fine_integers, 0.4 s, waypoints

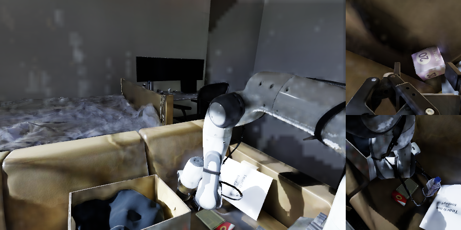R 579 49 -268, 28 12 -95, -43 90 -2, 66. Camera -3 459 470, 80 -52 -29, -54 -84 2
57942,4850,-26802,-6299,27622,739,6643

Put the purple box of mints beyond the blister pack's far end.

59097,7673,-29461,-9565,26729,1109,6605
